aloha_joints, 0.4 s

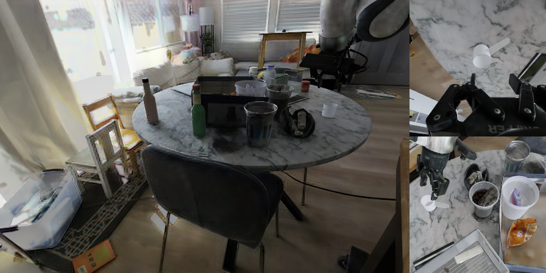R joints -33 4 4 -144 -51 149 114, 402 -284 115, -4 -43 -90, 99 -16 3, 68. Camera 275 576 338, 58 -65 -49, -76 -65 -5
[-0.579, 0.061, 0.065, -2.516, -0.889, 2.604, 1.990, 0.77]

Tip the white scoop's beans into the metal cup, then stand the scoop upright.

[-0.579, 0.017, 0.074, -2.545, -0.846, 2.560, 1.941, 0.76]
